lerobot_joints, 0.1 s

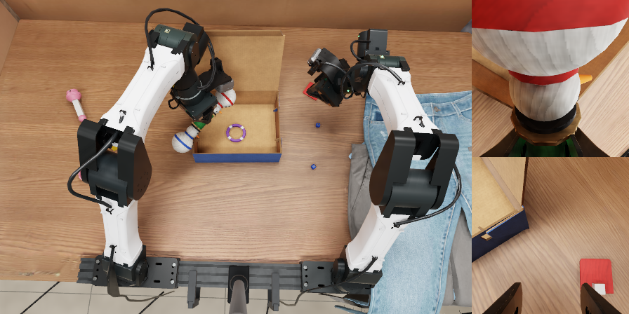R joints -2 116 91 -44 -32 -54, 465 -183 130, 33 51 -79, 84 -54 1, 37. L joints -16 121 111 -84 14 31, 358 95 152, -15 -21 -97, -72 -65 25, 24. Camera -8 6 910, 33 1 -94, 3 -100 0
{"right_j1.pos": -1.6, "right_j2.pos": 115.8, "right_j3.pos": 91.0, "right_j4.pos": -44.0, "right_j5.pos": -31.7, "right_j6.pos": -54.0, "right_grip.pos": 40, "left_j1.pos": -16.5, "left_j2.pos": 121.3, "left_j3.pos": 110.7, "left_j4.pos": -84.3, "left_j5.pos": 14.4, "left_j6.pos": 30.8, "left_grip.pos": 26}

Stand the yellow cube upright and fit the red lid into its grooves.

{"right_j1.pos": -7.5, "right_j2.pos": 119.3, "right_j3.pos": 88.7, "right_j4.pos": -38.3, "right_j5.pos": -41.6, "right_j6.pos": -59.0, "right_grip.pos": 39, "left_j1.pos": -20.3, "left_j2.pos": 123.2, "left_j3.pos": 113.8, "left_j4.pos": -84.8, "left_j5.pos": 6.9, "left_j6.pos": 34.0, "left_grip.pos": 14}
